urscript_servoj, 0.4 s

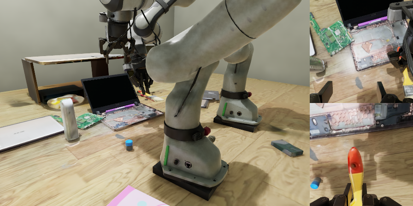R joints 1 4 35 -133 22 120 41, 321 66 178, -39 15 -91, -33 -94 -2, 19. L joints -12 -55 8 -164 0 128 22, 354 212 337, 32 -16 -93, -47 -88 -1, 71. Camera -290 772 437, 58 -74 -32, -79 -62 0
servoj([0.0091, 0.0784, 0.6126, -2.3145, 0.3796, 2.0977, 0.7183]) # right
rq_move(199) # right
servoj([-0.2078, -0.9670, 0.1332, -2.8659, 0.0006, 2.2409, 0.3759]) # left
rq_move(48) # left

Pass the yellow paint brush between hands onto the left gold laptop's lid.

servoj([-0.0133, 0.1106, 0.5665, -2.1732, 0.3982, 2.0495, 0.9360]) # right
rq_move(255) # right
servoj([-0.3418, -0.8315, 0.1642, -2.8482, -0.0304, 2.3044, 0.5072]) # left
rq_move(50) # left
